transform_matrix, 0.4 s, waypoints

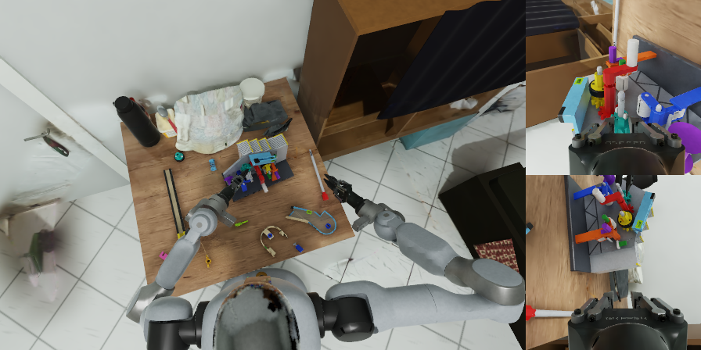R 460 -294 174, 77 57 -28, 34 0 94, 26. L 514 25 167, 75 -54 -39, -16 43 -89, 22. Camera 78 -21 1264, 36 -2 -93, -8 -100 -1
right matrix: -0.536 0.341 0.772 0.460 0.821 -0.001 0.571 -0.294 0.196 0.940 -0.279 0.174; gripper: 0.026
left matrix: -0.646 -0.164 0.746 0.514 -0.728 0.426 -0.537 0.025 -0.230 -0.890 -0.394 0.167; gripper: 0.022

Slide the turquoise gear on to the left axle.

right matrix: -0.536 0.342 0.772 0.460 0.822 0.000 0.570 -0.294 0.195 0.940 -0.281 0.174
left matrix: -0.646 -0.162 0.746 0.521 -0.728 0.426 -0.538 0.027 -0.231 -0.890 -0.393 0.167; gripper: 0.000
